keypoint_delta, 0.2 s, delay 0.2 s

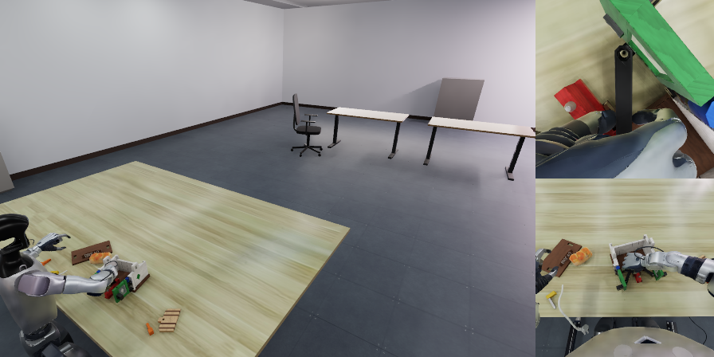R -799 1068 1109, -11 99 -9, -59 1 81, 13, tips -6 82 131, -3 108 130, -12 81 87, -26 81 86, -39 85 77. L -1023 893 1208, 62 61 50, 22 -75 63, 41, tips 0 70 136, 0 126 135, 12 82 88, 27 82 88, 40 85 79. Camera 1109, 0 41 91, 100 0 0

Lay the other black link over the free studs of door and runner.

R500503500492500510507500489t500500500m500500500r500500500 L500500500501497503499503497t500501500i500499500r500500500l500500500
